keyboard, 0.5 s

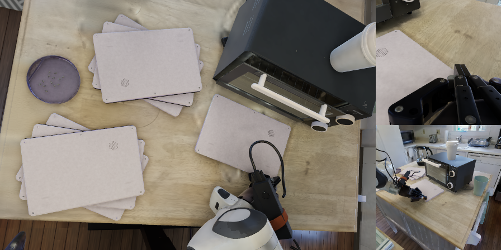R 444 706 -92, 80 44 39, 44 0 -90, 2. Camera 735, 26 96 8, 97 -26 0

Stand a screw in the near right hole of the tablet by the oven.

> f2 x2
